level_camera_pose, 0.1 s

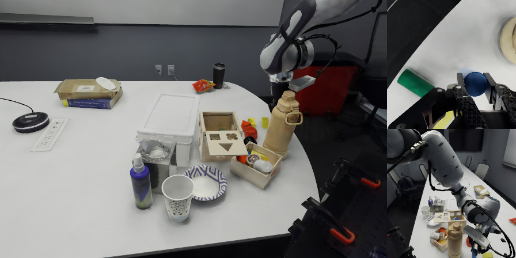R 381 504 823, 16 97 -20, -75 -1 -66, 30. Camera 592, 2 56 83, 100 -3 0
R595626456516597480425499434030

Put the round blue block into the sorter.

R588609455518596478425499434000
